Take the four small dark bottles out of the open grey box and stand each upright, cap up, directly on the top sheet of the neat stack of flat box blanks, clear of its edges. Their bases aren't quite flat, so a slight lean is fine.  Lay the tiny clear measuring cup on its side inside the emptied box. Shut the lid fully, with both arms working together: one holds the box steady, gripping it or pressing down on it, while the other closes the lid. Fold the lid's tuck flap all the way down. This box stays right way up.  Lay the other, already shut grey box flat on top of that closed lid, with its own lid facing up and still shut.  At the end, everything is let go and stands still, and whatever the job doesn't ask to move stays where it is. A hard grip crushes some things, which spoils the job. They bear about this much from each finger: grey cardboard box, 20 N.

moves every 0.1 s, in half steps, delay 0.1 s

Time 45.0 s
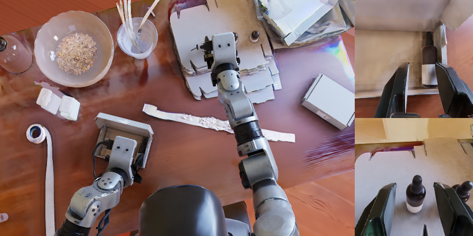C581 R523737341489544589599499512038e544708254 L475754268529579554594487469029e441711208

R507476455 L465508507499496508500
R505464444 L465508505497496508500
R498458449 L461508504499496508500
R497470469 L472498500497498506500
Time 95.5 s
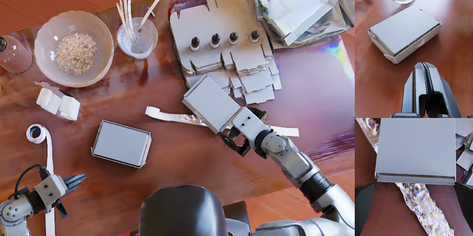C581 R533750288453573549568495573081e580699231 L447742253575549544550501413000e434698196

R497494504
R497494504
R497496504
hold
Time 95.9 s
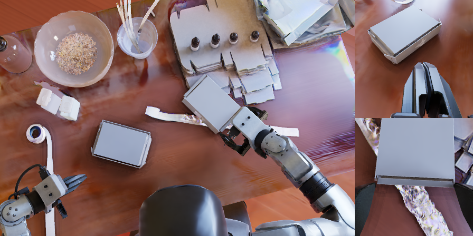C581 R533750289452572550568495573081e580699231 L447742253575549544550501413000e434698196

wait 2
R500498502
R498498502
R498500502
R498500502
R498500502
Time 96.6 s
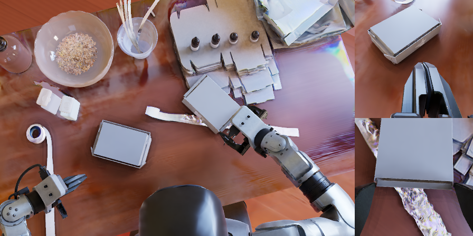C581 R533749290452572550568494573081e580699231 L447742253575549544550501413000e434698196

hold
hold
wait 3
R500502500498500502494
R500502500498500502494
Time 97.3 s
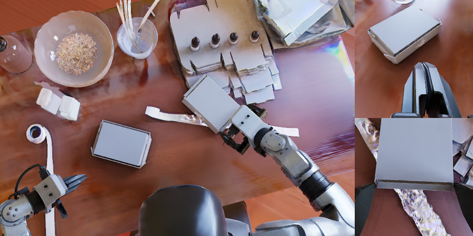C581 R533749290452572550568494573081e579699231 L447742253575549544550501413000e434698196

R500502500500500500488
R500500500500500500494
R500500500500500500488
R500500500500500500494
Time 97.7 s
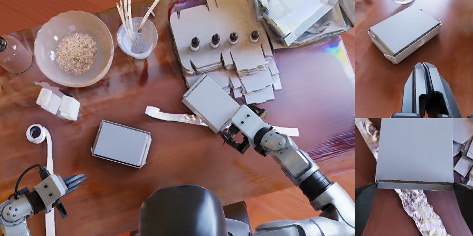C581 R533749290452572550568495573079e579699232 L447742253575549544550501413000e434698196

R500500500500500500494
R500500500500500500494
R500500498500500500504
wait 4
R500488500
R500474500
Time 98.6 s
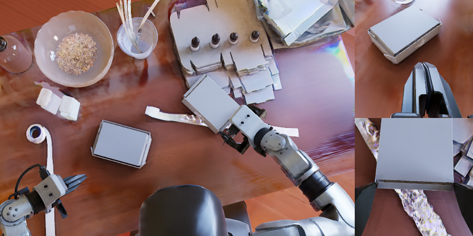C581 R532749289452572549568495573079e580698232 L447742253575549544550501413000e434698196

R494454497495498503500
R487442492491496505500
R466446485489490504500
R448454480491486505500
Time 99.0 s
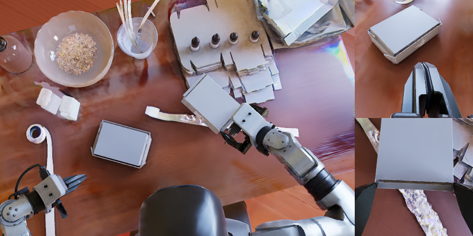C581 R530741288449573545566499575079e581696234 L447742253575549544550501413000e434698196

R427474475493480503500
R415488471496478499500
R404498465496474499500
R407504461496474497500
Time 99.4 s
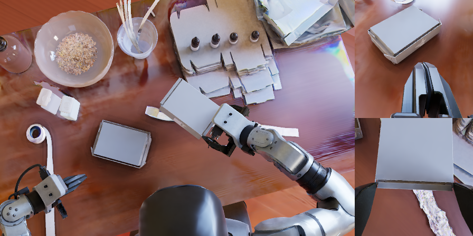C581 R515736284442573537555502583079e576698241 L447742253575549544550501413000e434698196

R409506464497474495500
R409506464497474495500
R409506464499474496500e427532541
R412508464497476493500e421526536
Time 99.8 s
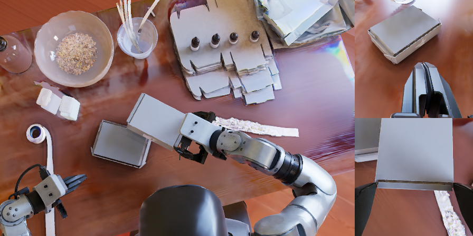C581 R499736278437573527542502591079e567703248 L447742253575549544550501413000e434698196

R417508471499478494500
R423508476501478492500
R440514483501482492500
R455518489501488492500
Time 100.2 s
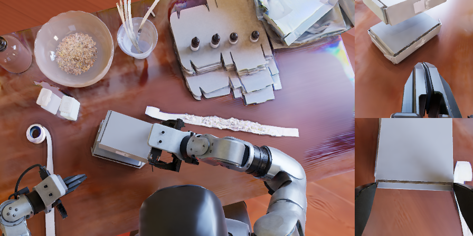C581 R482736272435574516527503596079e554706254 L447742253575549544550501413000e434698196

R470524495499494494500
R474524498499496496500
R484522501
R490518502503498496500
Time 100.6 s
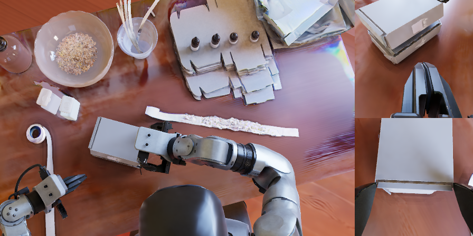C581 R479740271437577514525503597079e549706256 L447742253575549544550501413000e434698196

R492508501
R496502501
R493496503
R493496503
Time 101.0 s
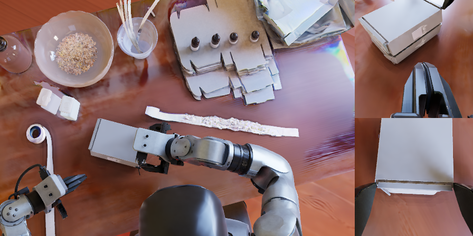C581 R478742271439578513525503597079e548706256 L447742253575549544550501413000e434698196

R493496503
R493496503
R496496501
hold
hold
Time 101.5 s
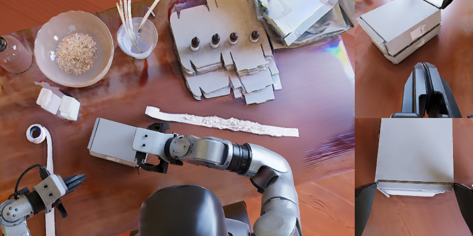C581 R478742271438577514524502597079e548706256 L447742253575549544550501413000e434698196

hold
R500504500500500500490
R498508500
R498506500500500500514
R502506498
R502502498
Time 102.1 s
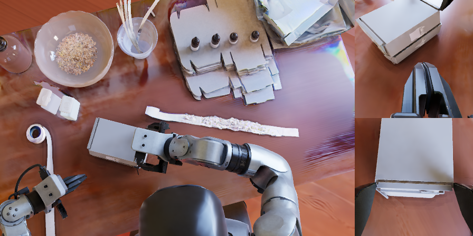C581 R478743271438577514524501597081e548706256 L447742253575549544550501413000e434698196

hold
hold
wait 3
R504494499
R509486497
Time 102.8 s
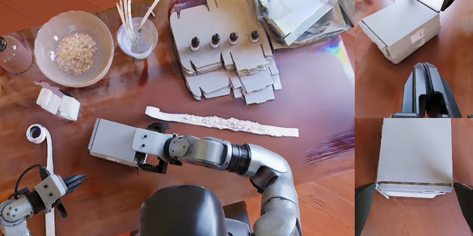C581 R478743271438577514524501597081e548706256 L447742253575549544550501413000e434698196

R514472498
R517462497
R525442494
R531422493
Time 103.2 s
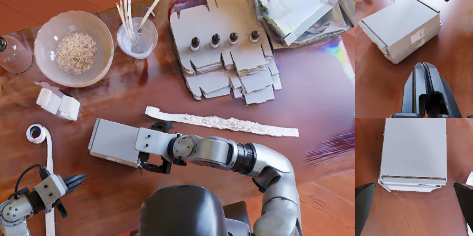C581 R481737271438577514524502597081e549705257 L447742253575549544550501413000e434698196

R531428493
R527442494e510474524
R515468494
R504486490
